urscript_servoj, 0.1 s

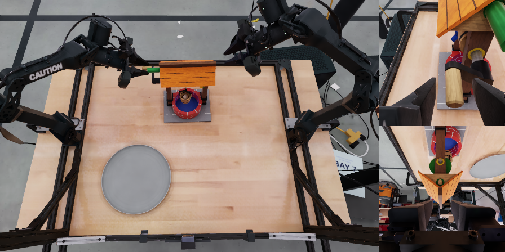R joints -41 83 88 -56 -31 -31, 168 -135 314, -2 77 -64, -100 -3 0, 32. L joints 50 77 54 -19 40 30, 201 144 211, 2 -87 -50, -100 -2 0, 35. Camera -304 6 933, 36 -2 -93, -2 -100 2
servoj([-0.7131, 1.4487, 1.5357, -0.9759, -0.5377, -0.5425]) # right
rq_move(154) # right
servoj([0.8812, 1.3373, 0.9400, -0.3257, 0.7050, 0.5293]) # left
rq_move(143) # left

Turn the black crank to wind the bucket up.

rq_move(153) # right
servoj([0.8921, 1.3286, 0.9427, -0.3428, 0.7124, 0.5365]) # left
rq_move(141) # left
